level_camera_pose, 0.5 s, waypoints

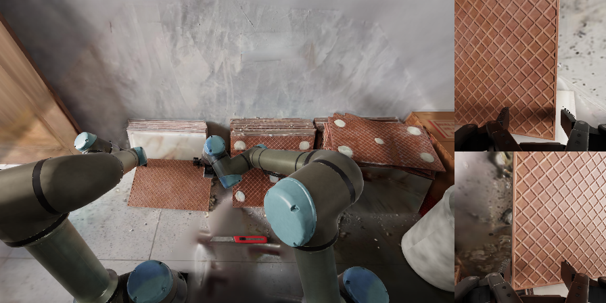R -126 832 651, -23 90 38, -97 -23 -3, 70. L -467 832 674, 28 89 35, -96 23 17, 70. Camera 930, -2 74 67, 100 3 0
R469708413477590538403477497070 L383708419528589535404523517070

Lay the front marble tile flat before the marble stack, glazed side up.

R468713413477591535403476499070 L384713419527591531404523517070
